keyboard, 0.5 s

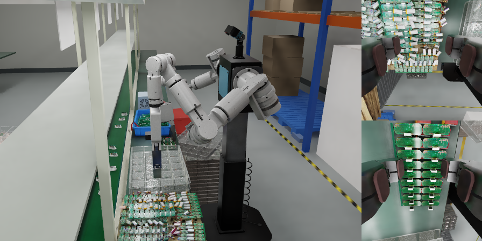R -97 928 2116, 16 99 2, 98 -16 7, 84. L -103 664 1212, 0 100 -2, -8 2 100, 101. Camera 955, 0 34 94, 100 0 0

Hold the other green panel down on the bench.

R> a6 r42 z17 L> x1
